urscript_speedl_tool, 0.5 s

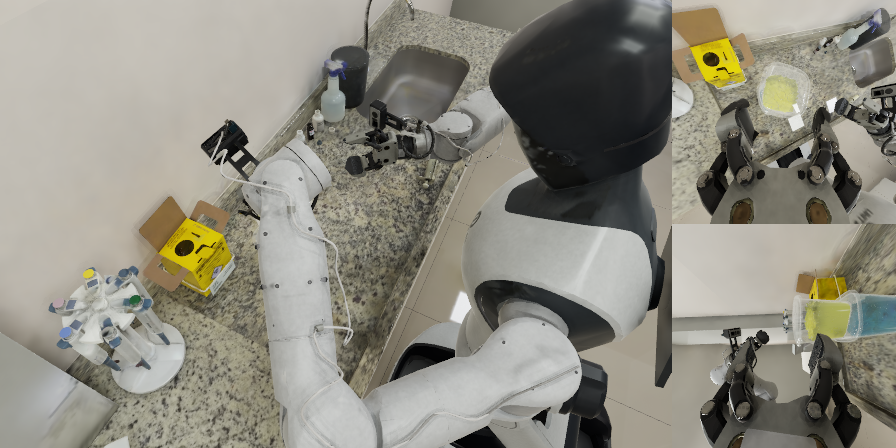R 25 676 701, -99 6 -13, 6 100 0, 79. L -129 592 535, -26 71 65, 72 -31 62, 80. Camera 996, 0 80 60, 100 0 0

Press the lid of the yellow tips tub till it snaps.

speedl(in_tool([0.011, -0.012, -0.018, 0.00, 0.00, 0.00]), a=5) # right
rq_move(85) # right
speedl(in_tool([0.001, -0.003, -0.010, 0.00, 0.00, 0.00]), a=5) # left
rq_move(85) # left
